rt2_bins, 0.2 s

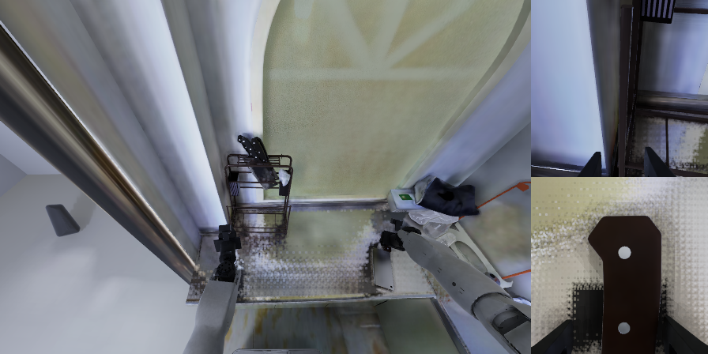R 573 -555 20, 32 -11 -94, -34 -94 0, 52. L 564 223 187, 96 14 -26, 15 -99 0, 25. Base. Camera 158 60 938, 69 0 -72, 0 -100 0

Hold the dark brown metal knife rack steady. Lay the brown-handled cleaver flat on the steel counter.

0 129 128 140 127 127 127 76 128 128 128 128 128 128 185 128 128 128
